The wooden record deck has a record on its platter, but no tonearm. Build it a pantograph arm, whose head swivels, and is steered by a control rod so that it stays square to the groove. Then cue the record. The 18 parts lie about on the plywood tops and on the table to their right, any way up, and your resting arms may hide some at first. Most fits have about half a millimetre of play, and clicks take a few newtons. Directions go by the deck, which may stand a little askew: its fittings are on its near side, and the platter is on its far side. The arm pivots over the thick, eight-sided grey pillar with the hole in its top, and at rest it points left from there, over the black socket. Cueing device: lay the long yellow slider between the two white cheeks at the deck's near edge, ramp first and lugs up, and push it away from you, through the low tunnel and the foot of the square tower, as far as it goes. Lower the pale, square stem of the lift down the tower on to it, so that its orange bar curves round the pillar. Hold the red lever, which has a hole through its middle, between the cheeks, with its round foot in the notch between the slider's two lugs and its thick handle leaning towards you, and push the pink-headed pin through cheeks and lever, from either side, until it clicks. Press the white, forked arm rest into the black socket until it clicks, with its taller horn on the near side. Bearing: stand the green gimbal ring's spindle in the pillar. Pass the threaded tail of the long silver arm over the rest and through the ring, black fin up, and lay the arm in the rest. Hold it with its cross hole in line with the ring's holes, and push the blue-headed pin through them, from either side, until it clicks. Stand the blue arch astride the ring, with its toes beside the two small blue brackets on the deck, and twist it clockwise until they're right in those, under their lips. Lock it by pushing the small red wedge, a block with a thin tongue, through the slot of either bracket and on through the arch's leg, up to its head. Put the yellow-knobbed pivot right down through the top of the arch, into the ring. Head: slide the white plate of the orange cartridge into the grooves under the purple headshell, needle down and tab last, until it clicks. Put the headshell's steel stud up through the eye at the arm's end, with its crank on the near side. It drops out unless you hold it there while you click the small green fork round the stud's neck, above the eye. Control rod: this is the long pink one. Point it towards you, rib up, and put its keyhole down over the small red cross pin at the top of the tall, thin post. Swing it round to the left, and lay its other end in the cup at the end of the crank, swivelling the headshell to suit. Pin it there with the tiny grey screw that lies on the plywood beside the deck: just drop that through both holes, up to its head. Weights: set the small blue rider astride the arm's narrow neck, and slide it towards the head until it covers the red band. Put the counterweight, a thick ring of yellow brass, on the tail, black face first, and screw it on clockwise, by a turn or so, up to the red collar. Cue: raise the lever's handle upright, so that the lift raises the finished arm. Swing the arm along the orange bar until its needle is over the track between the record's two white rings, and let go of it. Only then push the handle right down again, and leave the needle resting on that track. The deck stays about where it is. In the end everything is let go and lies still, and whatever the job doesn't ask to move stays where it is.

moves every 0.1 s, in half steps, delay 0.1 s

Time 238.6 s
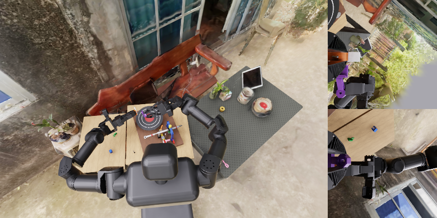C560 R459753383408529474461424552022e575746344 L442759393587484547527436428015e364747284

L522466504505500486490e511516511
L504488502
hold
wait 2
L502498500502500498490
L504498498
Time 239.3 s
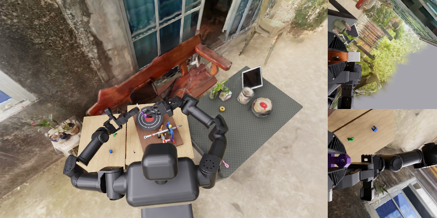C560 R459753383408529474461424552022e575746344 L447752394585473546520436426015e366752287

L506500497502502500490
L504502496
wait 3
L502502498
L502504496
L504506496
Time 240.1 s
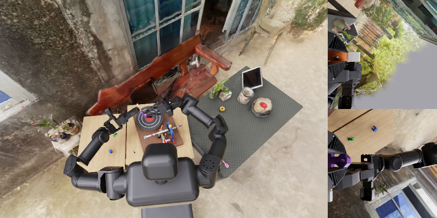C560 R459753383408529474461424552022e575746344 L447752394585472545520437425015e367752287

L505506494
L505508494
L503508494
L502508496
L502506496
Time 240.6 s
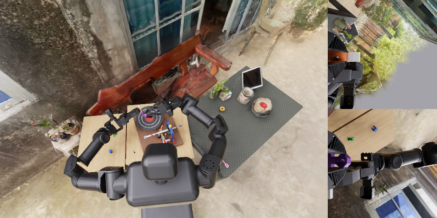C560 R459753383408529474461424552022e575746344 L448753393585472545519437425015e367752286

hold
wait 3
L502506496
L505512492
L507514491
L507512493
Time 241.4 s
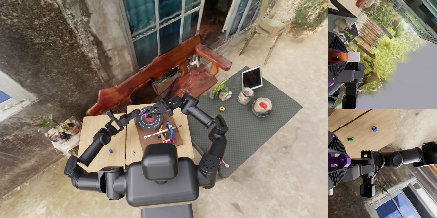C560 R459753383408529474461424552022e575746344 L449755392585472545519437425015e367753286

L507512493
L505510494
L505508494
L505510494
L505512494
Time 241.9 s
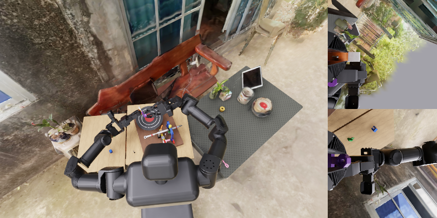C560 R459754383408529474461424552022e575746344 L450756391585472545520437425015e367754285

L507512493
L507512493
L507512493
L507512493
L507512493
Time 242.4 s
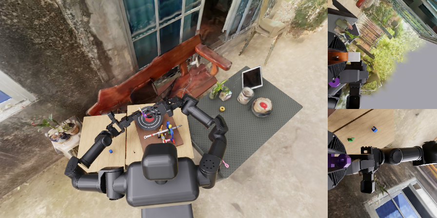C560 R459754383408530474461424552022e575746344 L450758390584472546520438424015e367754284

L507512491
L507514491
L509514491
L509514493
L507514493
